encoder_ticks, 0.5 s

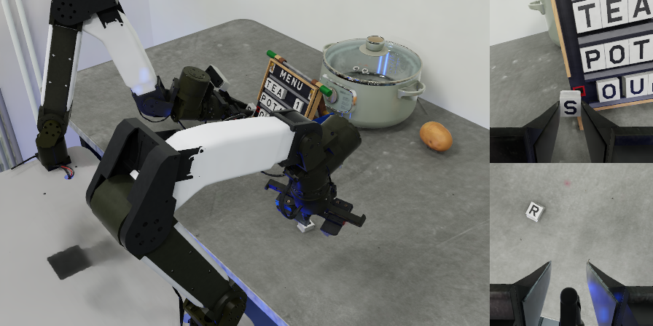R joints 2 63 47 -54 -5 -14, 236 -282 101, 32 10 -94, 29 -96 0, 37. L joints -32 107 35 51 -25 2, 412 128 63, 93 -9 -36, -16 -97 -18, 21. Camera -263 -715 736, 49 62 -61, 78 -62 0
2070,2760,2585,1437,1996,1884,37,1683,3261,2448,2624,1761,2073,21

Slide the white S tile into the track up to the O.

2070,2760,2585,1437,1996,1884,37,1686,3259,2453,2631,1767,2076,9
